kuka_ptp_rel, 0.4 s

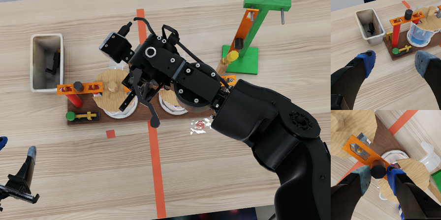R joints 59 9 -68 63 50 -3 -76, 366 -11 154, 21 8 -97, 70 -70 9, 18. L joints -3 -89 62 103 -67 0 -34, 260 239 192, 82 -42 -40, -45 -89 1, 49. Camera 132 -15 817, 24 -4 -97, -15 -99 0

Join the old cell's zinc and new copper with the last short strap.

R: PTP_REL {A1 -0.56, A2 -0.20, A3 -0.39, A4 -0.60, A5 -0.61, A6 0.13, A7 1.24}
R: GRIP(35.2)
L: GRIP(49.7)
